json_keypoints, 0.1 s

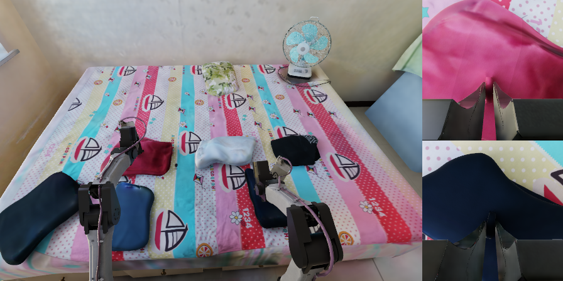R 397 -328 62, 50 -54 -68, -73 -68 0, 11. L 652 301 99, 80 23 -56, 27 -96 -1, 10. Camera -58 -37 894, 68 -4 -73, -7 -100 -1
{"right": {"points": [337.2, -263.9, 144.2, 408.2, -317.5, 62.2, 385.2, -338.9, 62.2]}, "left": {"points": [555.9, 274.4, 165.5, 655.7, 287.3, 98.4, 647.8, 315.7, 98.8]}}

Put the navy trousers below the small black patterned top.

{"right": {"points": [329.3, -264.8, 123.5, 391.4, -317.9, 35.0, 376.8, -331.6, 35.3]}, "left": {"points": [560.7, 270.0, 149.7, 660.4, 290.0, 85.2, 654.6, 309.2, 85.2]}}
